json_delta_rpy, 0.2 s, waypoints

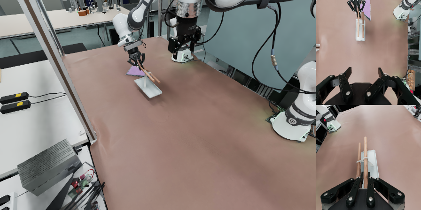R 534 -267 179, -16 51 -84, 98 -2 -20, 15. L 490 115 421, -17 -14 -97, -98 -2 17, 88. Camera 930 623 726, -38 -63 -68, -86 51 0

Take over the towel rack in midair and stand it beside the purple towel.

{"right": {"position": {"x": 7.2, "y": 7.0, "z": -47.8}, "rotation": {"roll": 1.8, "pitch": -0.3, "yaw": 0.4}, "grip": 0.00}, "left": {"position": {"x": -4.7, "y": -0.8, "z": -7.9}, "rotation": {"roll": -0.1, "pitch": 1.4, "yaw": 0.2}}}
